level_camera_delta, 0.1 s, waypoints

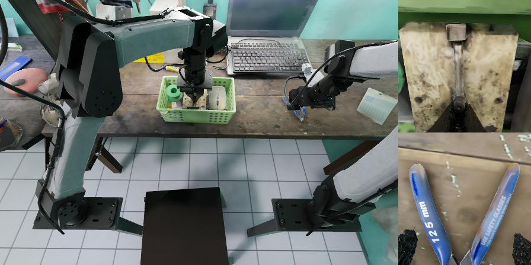R 354 527 427, -3 95 30, 100 0 9, 81. L -14 485 428, -2 100 5, 100 2 -5, 9. Camera 551, 0 86 52, 100 0 0

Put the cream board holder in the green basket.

R498508503502500500501 L500501502502500498491
